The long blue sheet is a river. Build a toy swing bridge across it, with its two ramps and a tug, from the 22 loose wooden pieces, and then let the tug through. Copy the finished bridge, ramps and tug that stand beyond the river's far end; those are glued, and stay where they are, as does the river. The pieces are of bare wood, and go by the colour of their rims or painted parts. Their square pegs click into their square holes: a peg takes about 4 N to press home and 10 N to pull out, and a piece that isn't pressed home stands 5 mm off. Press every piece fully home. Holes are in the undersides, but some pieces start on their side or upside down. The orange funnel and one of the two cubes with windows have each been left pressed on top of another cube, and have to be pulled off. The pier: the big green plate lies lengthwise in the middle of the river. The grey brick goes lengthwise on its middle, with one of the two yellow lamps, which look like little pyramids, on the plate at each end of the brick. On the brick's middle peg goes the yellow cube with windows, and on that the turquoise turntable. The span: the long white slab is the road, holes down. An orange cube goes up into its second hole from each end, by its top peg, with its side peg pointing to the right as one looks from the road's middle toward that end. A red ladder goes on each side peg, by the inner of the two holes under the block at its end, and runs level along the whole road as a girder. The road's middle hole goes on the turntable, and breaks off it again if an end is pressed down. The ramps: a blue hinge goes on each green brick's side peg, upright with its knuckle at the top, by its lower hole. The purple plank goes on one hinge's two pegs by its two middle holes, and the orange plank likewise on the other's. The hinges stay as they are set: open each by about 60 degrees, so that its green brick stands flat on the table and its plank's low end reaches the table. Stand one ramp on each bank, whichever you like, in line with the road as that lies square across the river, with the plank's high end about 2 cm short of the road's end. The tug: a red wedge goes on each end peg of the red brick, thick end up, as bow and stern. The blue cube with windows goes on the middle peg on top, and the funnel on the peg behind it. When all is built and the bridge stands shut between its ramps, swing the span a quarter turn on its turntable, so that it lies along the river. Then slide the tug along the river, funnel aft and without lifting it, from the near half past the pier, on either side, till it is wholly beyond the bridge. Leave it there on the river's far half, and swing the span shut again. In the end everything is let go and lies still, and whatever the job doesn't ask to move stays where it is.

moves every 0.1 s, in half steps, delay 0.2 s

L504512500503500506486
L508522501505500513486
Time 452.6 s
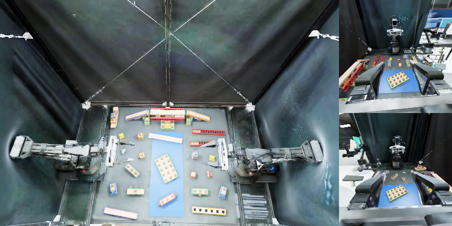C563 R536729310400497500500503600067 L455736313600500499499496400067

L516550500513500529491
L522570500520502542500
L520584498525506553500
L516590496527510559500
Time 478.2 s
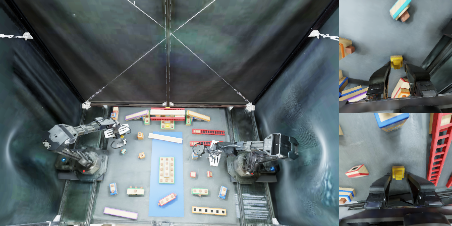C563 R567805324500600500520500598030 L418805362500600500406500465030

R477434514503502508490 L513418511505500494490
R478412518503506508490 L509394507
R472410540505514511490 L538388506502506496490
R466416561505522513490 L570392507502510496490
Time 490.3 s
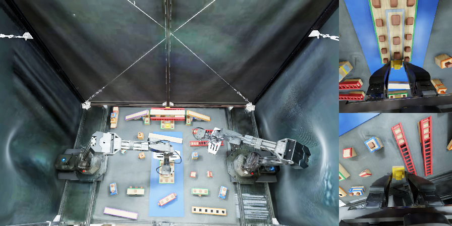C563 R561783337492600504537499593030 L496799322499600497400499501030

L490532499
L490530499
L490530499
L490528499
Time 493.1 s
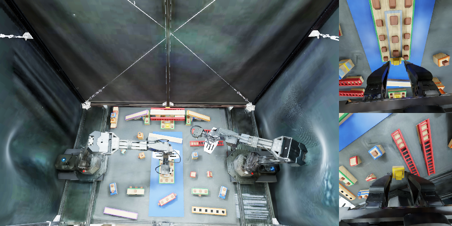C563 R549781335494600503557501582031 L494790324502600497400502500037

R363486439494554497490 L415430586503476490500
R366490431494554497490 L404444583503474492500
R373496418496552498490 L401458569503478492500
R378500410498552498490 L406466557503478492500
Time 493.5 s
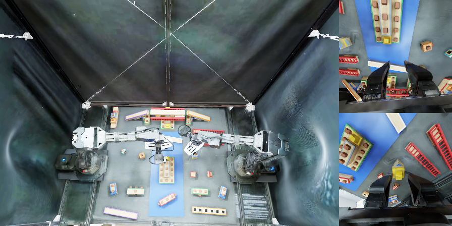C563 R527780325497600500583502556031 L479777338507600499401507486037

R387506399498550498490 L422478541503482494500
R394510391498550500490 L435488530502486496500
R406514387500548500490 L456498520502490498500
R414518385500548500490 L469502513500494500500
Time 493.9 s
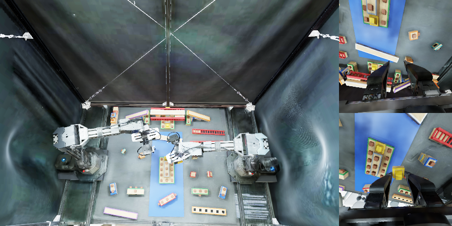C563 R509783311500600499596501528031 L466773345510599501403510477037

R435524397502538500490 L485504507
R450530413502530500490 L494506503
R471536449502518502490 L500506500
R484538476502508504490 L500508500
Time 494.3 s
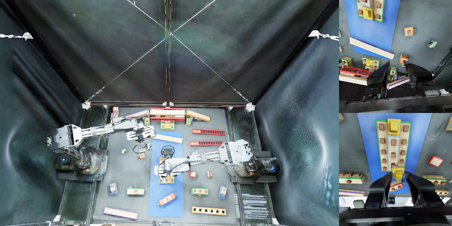C563 R498790292502600500600498501031 L462772347511599502404511475037

R490528495 L500506500
R498520500 L500506500
R502506498 L502506500
R504498500 L502504500
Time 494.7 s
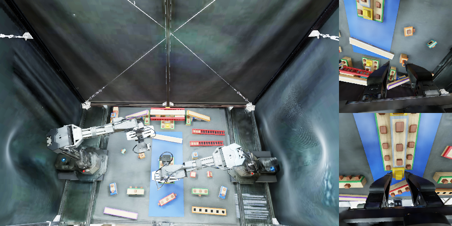C563 R495797289501600500600499498030 L462772347510599502404511475037

R504492500 L502504500
R504488498 L502504500
R504488500 L500504500
R504488500
R504490498
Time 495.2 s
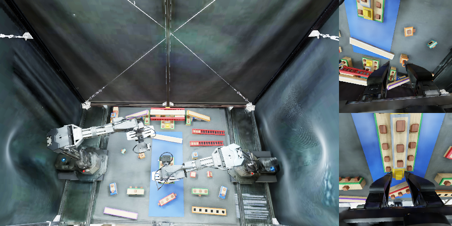C563 R495798289501600500600499498030 L462773347510599502404511475037

R502490500
R500490500
R496490498
R498494498
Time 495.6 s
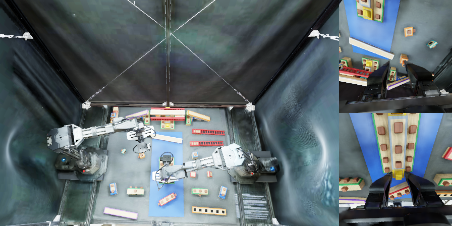C563 R496798290501600500600499498030 L462773347510599502404510475037

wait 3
R500500500500498498490
R502504500500496498490
R500504502
R500508500
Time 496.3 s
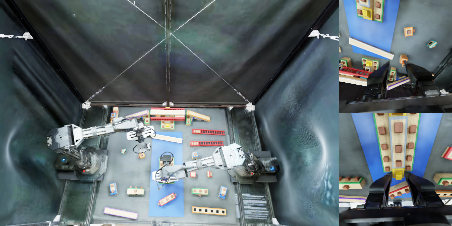C563 R496797290501600500600499498030 L462773347510599502404510474037

R500512500500498498490
R502516500
R504518502
R506522501501498494490
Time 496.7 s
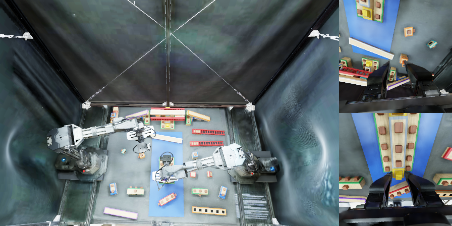C563 R496797290500600500600500498030 L462773347510599502404510474037

R506522501501498494490
R506522503501498494490
R504522500
R504526500
R508534503
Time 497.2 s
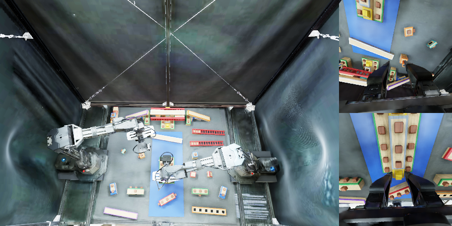C563 R496798290501600500600499499030 L462773347510599502404510474037

R508538499
R510536503
R510538503
R510534499
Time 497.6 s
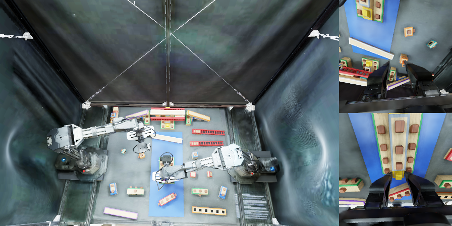C563 R496800290501600500600499499030 L462773347510599502404510474037

R510530501
R504518500500500498490
R502508500
R500504498500500500490
R498498498
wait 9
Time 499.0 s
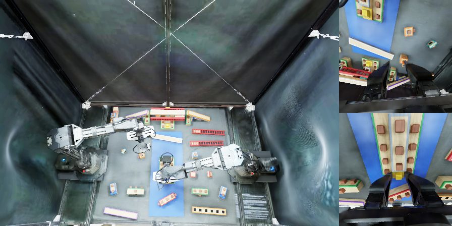C563 R496801289501600500600499499030 L462773347510599502404510474037

hold
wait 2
R500502502500500500514
R500502502500500500508
R500502502500500500505
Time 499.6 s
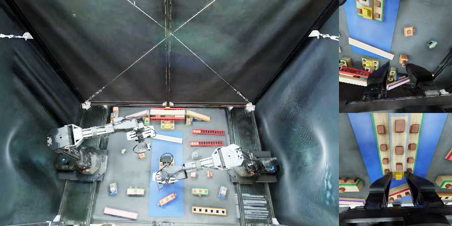C563 R496801289500600500600500499031 L462773347510599502404510474037

hold
hold
hold
hold
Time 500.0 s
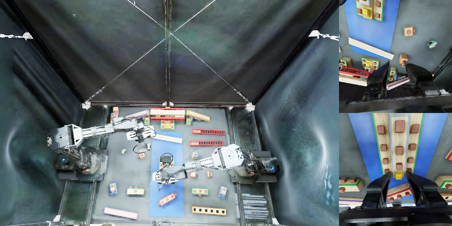C563 R496801289500600500600500499037 L462773347510599502404510474037

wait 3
R504484502 L503504486500504500516
R508468501 L509504471500510498516
R526440504500492498517 L517506431502524498510
R543416508500486496517 L520510397502536498500
R581430516502466496510 L525510368502548496500
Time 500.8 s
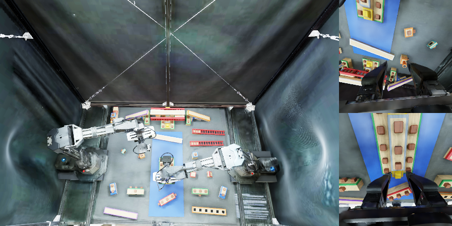C563 R497797289501600500600499500043 L463774343510599502403511478052

R613460521505450494500 L528510358502554496500
R610482523504440498500 L542508357502560498500
R598494521504436500500 L553506362504566502500
R583504516504434504500 L569506368504566504500
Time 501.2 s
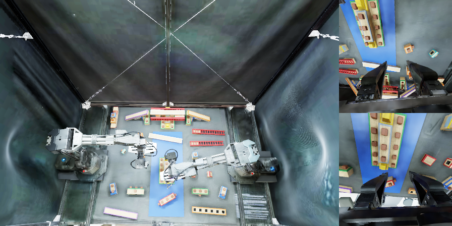C563 R511787293502600502596498527053 L469776321512599499401512509052

R573508515503434506500 L579504371506566505500
R565512514505434507500 L581510371506566505500
R557512513505436509500 L579514369505566507500
R555514513507436509500 L571520368505566507500
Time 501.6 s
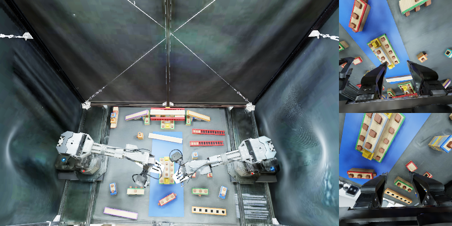C563 R523786295495600503577501564053 L482778299508600498413508548052

R555518513507434509500 L563526365505564509500
R553522513507438507500 L551528370503560506500
R549526511507444507500 L538530377503556506500
R539540510508456503500 L523538410502540502500
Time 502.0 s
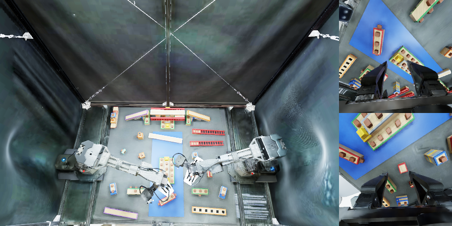C563 R531787297487599503545503589053 L494784277501600499437501578052

R529550509506466503500 L512544439500526500500
R518550506504480498500 L507534467500514498500
R512544503502492496500 L507522485498506498500
R510534503503498494500 L505504488
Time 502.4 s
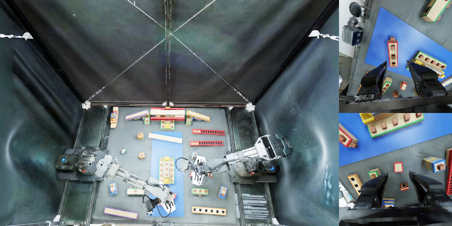C563 R534792298481598503524501597053 L497792265498600501453499588052

R512524503 L503496492
R514518503 L501492492
R514518503 L501492492
R512518501 L501492492
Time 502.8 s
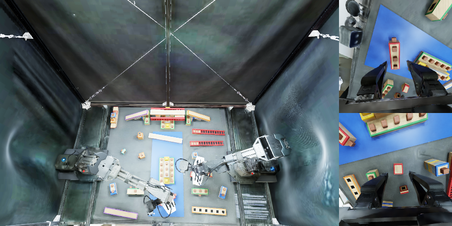C563 R534794298481598503523501597053 L497794265499600500453499588052

R512518501 L501492492
R510512503 L499492492
R506506501 L501492494
R504504500 L502492496
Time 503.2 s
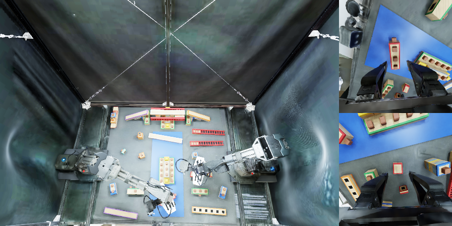C563 R535796299483599504523500597053 L497794265498600500453499588052

L500492496
L502492498
L502492498
L502494500
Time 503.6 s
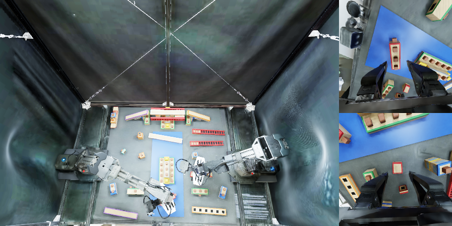C563 R536796299484599504523500597053 L497794264499600500454499589052

L500494498
L500494498
L502494500
hold
hold
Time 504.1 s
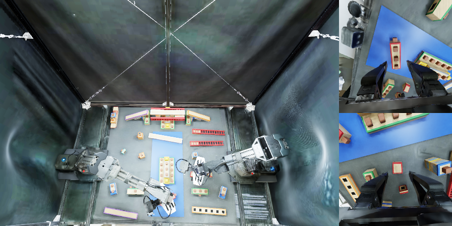C563 R536796299484599504523500597053 L497793264499600500454500589052

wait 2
R498512500 L500514500
R494524499 L500530500
R492542499 L498552500
R492552501 L492574503
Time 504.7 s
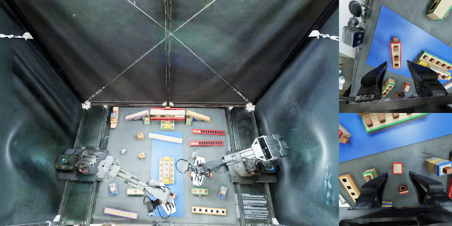C563 R535798298484599504523500597053 L498793264501600499454501589052

R492544501 L487578505503500506500
R496530502 L487568507505500507500
R498516502 L487550507503498506500
R500506502 L485540507503498506500
